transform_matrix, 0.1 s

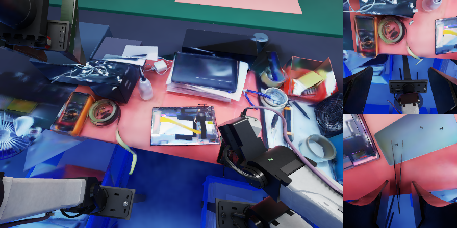R 170 -168 20, 48 -11 -87, -21 -98 1, 34. L 273 270 313, 47 -1 -88, -3 -100 0, 87. Camera 34 7 542, 47 5 -88, 10 -99 -1
right matrix: 0.854 -0.212 0.476 0.170 -0.182 -0.977 -0.109 -0.168 0.488 0.007 -0.873 0.020; gripper: 0.034
left matrix: 0.884 -0.031 0.466 0.273 -0.029 -1.000 -0.011 0.270 0.466 -0.004 -0.885 0.313; gripper: 0.087

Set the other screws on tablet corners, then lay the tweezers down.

right matrix: 0.852 -0.212 0.479 0.173 -0.179 -0.977 -0.115 -0.166 0.492 0.013 -0.870 0.018
